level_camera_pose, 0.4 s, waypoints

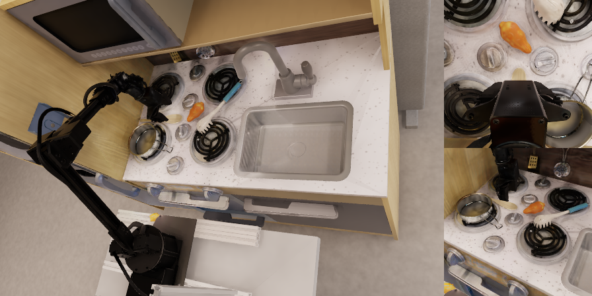R -507 650 474, 11 99 -2, -12 -1 -99, 47. Camera 767, -42 81 41, 89 46 0
R373662368511599498488499401047

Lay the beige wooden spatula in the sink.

R374665369513599496492497400048
